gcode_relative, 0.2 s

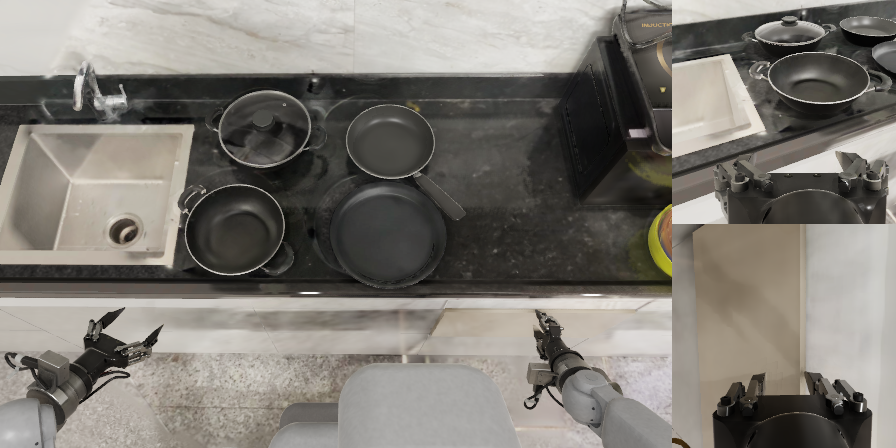R 376 -434 255, 72 1 -70, 70 1 72, 43. L 298 441 535, 76 -31 -58, -37 -93 1, 88. Camera 25 33 1555, 43 2 -90, 1 -100 -2

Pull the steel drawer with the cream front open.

T1 G91 G1 X-3.9 Y0.0 Z-2.7 A0.2 B-0.1 C-0.2 S40.6
